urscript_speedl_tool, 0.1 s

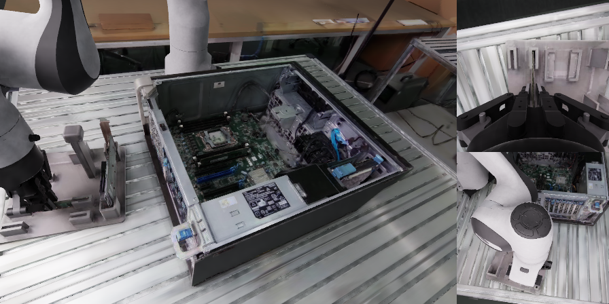R -285 446 220, 0 100 0, -25 0 97, 11. Camera 492, 11 75 65, 99 -15 0

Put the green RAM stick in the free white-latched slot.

speedl(in_tool([0.000, 0.000, 0.000, 0.00, 0.00, 0.00]), a=5)
rq_move(255)
